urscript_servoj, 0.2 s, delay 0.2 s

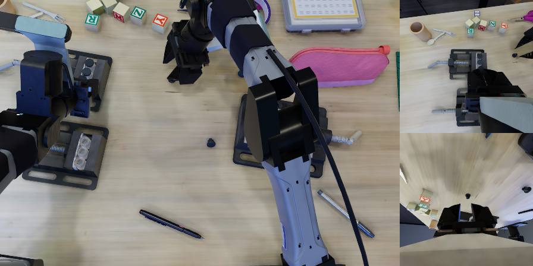R joints 21 143 128 -70 -20 97, 449 -5 42, -3 35 -94, -96 -26 -6, 37. L joints -9 87 41 1 2 1, 400 181 76, 69 -13 -71, -18 -98 0, 15. Camera 8 -2 859, 33 -7 -94, -1 -100 7
servoj([0.3607, 2.4935, 2.2423, -1.2299, -0.3435, 1.6858]) # right
rq_move(157) # right
servoj([-0.1510, 1.5207, 0.7222, 0.0132, 0.0298, 0.0121]) # left
rq_move(216) # left

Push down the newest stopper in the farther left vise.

rq_move(156) # right
servoj([-0.1539, 1.5189, 0.7296, 0.0140, 0.0277, 0.0095]) # left
rq_move(230) # left
